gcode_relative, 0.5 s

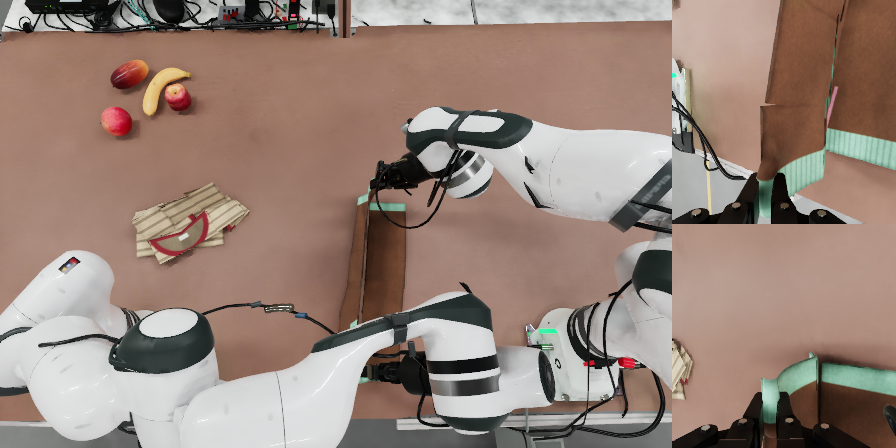R 357 -65 127, 6 62 -78, -6 -78 -62, 12. L -84 -30 163, 3 66 -75, 0 -75 -66, 12. Camera -94 19 1036, 36 2 -93, 0 -100 -2

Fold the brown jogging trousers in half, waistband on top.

T1 G91 G1 X-4.4 Y-48.9 Z-41.7 A-1.4 B0.1 C-0.2 S0.0
T2 G91 G1 X1.7 Y-50.3 Z-67.8 A-9.7 B0.1 C0.0 S0.0
